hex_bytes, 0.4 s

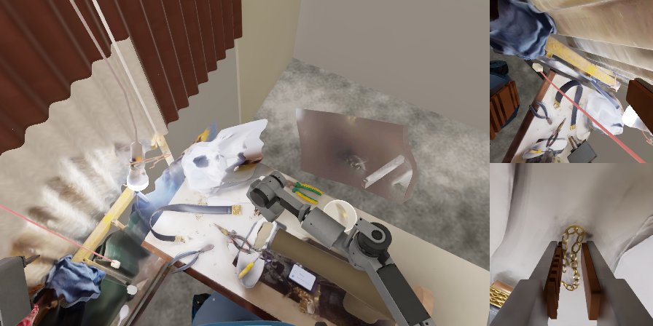R 32 1181 401, -17 98 1, 63 12 -77, 11. L -521 836 129, 1 84 55, -10 -55 83, 68. Camera 1198, -1 89 45, 100 2 0

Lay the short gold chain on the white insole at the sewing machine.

83082869D82A7AE6CCEA7800800800800800800000
